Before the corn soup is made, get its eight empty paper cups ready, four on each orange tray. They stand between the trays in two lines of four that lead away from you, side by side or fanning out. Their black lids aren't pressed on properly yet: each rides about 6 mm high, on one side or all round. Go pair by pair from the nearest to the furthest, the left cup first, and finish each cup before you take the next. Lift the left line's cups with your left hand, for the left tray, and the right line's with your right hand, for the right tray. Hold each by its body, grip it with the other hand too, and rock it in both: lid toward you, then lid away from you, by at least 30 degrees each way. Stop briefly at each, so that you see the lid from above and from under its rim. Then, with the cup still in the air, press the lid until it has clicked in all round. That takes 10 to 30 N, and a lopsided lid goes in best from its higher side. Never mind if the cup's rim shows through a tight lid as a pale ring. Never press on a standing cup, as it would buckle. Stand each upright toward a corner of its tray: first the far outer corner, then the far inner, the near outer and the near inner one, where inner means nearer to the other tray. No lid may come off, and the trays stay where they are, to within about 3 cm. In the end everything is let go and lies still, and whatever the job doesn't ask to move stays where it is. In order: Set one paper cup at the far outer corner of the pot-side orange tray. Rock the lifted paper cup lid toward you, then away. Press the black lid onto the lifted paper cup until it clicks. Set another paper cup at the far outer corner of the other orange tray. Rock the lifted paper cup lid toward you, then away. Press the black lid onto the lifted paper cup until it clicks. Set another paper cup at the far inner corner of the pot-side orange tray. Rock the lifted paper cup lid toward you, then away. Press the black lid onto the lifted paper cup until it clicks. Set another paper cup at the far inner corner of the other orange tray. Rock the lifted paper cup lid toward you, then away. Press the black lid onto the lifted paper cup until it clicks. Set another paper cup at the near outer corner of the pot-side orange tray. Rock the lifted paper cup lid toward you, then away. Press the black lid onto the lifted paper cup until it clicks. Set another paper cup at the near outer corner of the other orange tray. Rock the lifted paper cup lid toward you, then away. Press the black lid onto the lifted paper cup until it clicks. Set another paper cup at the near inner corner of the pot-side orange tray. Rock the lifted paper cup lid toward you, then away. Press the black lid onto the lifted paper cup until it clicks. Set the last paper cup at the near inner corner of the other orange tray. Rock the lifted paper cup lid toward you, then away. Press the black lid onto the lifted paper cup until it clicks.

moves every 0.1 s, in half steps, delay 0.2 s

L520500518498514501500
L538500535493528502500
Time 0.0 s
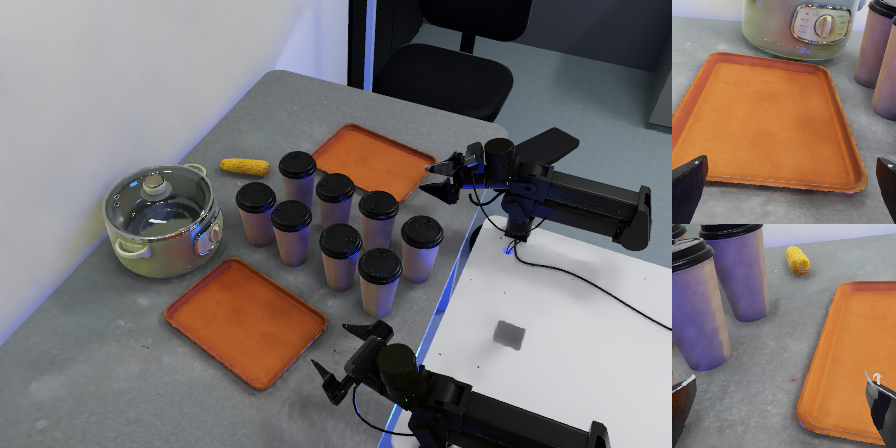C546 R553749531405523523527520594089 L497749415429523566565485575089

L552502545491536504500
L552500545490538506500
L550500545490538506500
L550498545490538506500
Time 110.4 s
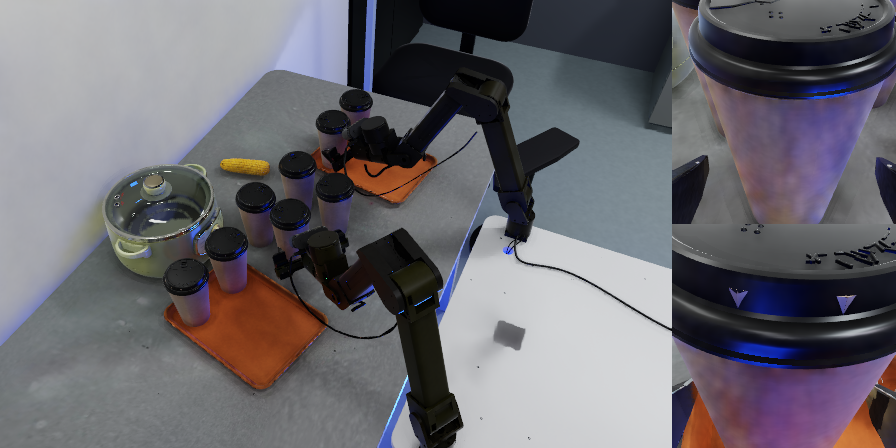C546 R501760577431536562567500574087 L478759490457535583588498547088

R540458453499486502500 L484518522
R526448451499472502500 L489512516
R511462461499474502500 L494508509
R506470456501472498500 L497510503
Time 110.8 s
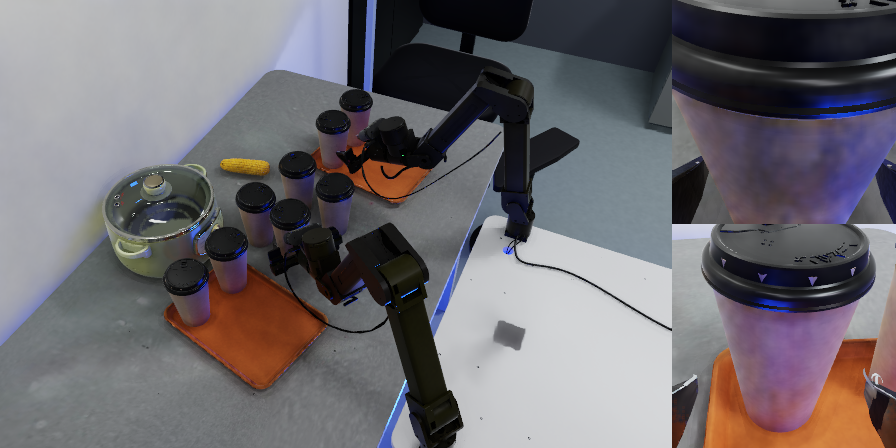C546 R509752568426534558562501579087 L475762495457534583588498547088

R506468446499466498500 L498510499
R503454435498458499500 L498510499498498499460
R502458432498456499500 L498508499498498499460
R502462430499456498500 L498508499498498499460
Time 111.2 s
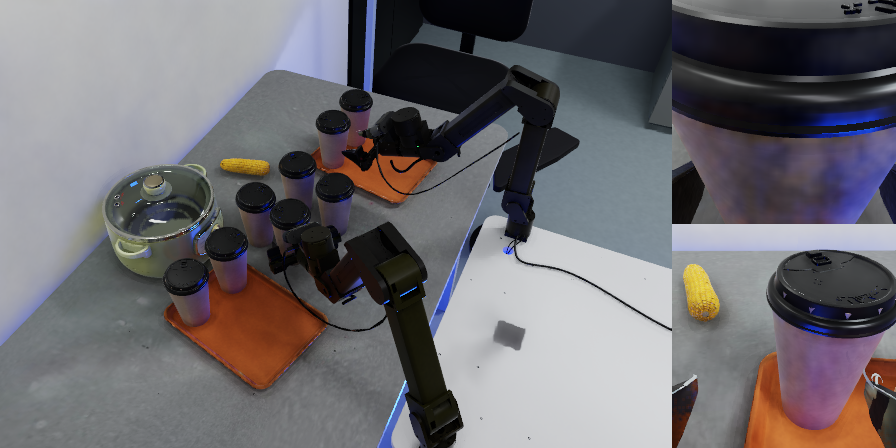C546 R510745561417534545548501588087 L475762496457534583588498547082

R503462428501456498500 L499508498498500499460
R503458428501456498500 L499492498498500499460
R502456430500458500500 L501478498498500499460
R503458435498460499500 L507452496498510499490
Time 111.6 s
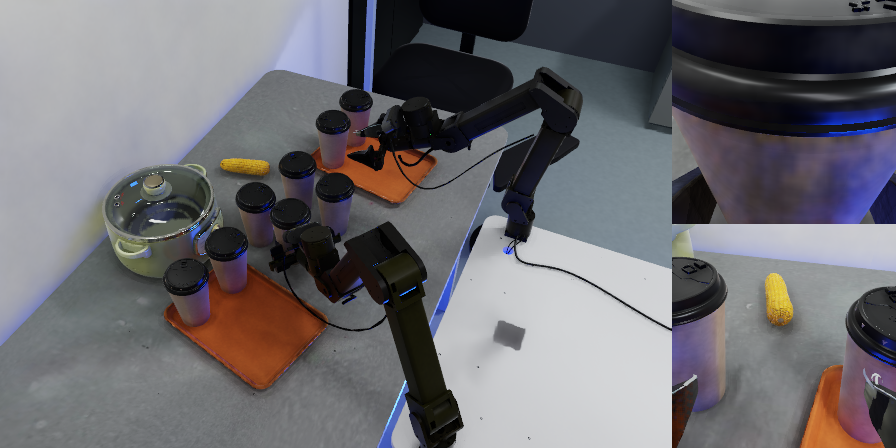C546 R511737547408534519521501598087 L475763496456534583588498547071

R505462437499462498500 L511426497499520502490
R503472449501470498500 L513428497501522502490
R505472452500470500500 L525438492501524502490
R504468447500468500500 L537440485500526500490
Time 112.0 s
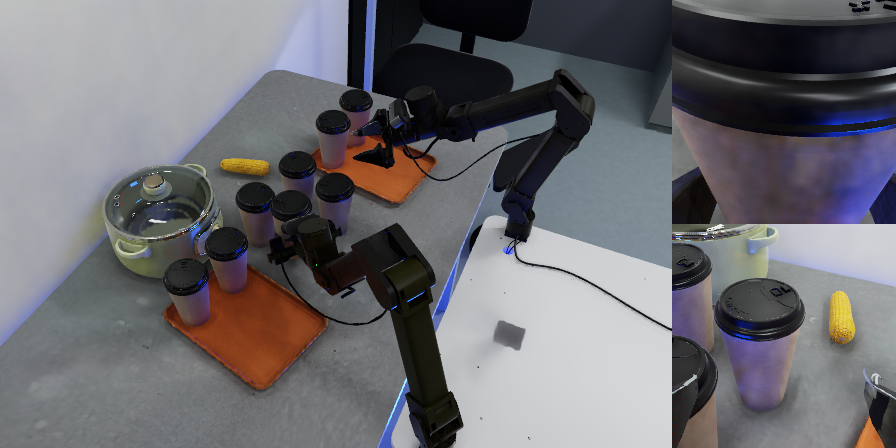C546 R512730538406535501501501600087 L476754495461535585591498542071

R505466452498470501500 L535444487500522500490
R505466450498470499500 L538444483499524502490
R506466446498468499500 L545446481498526501490
R505468452499472502500 L540450482501524502490
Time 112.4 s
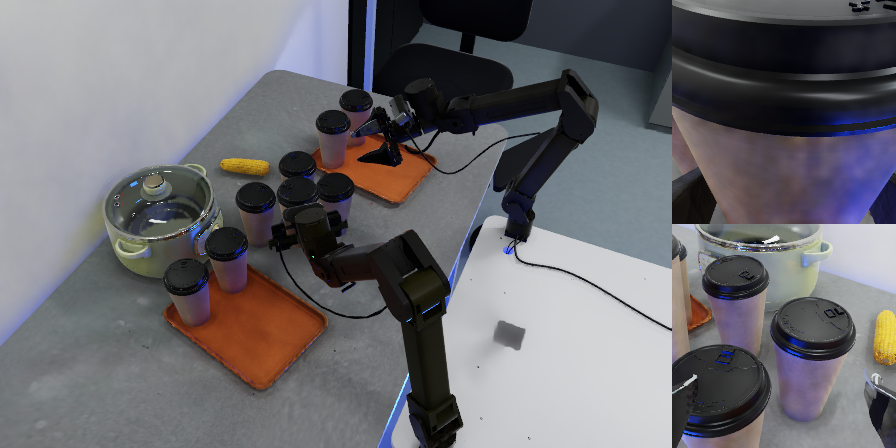C546 R512725531407535485484501599087 L481743493473535590596498530071

R508466446500468500500 L538456483502526501490
R509460438500462500500 L538460483500530500490
R509454428498456499500 L543454481500534500490
R511458428498456499500 L545450481501534502490
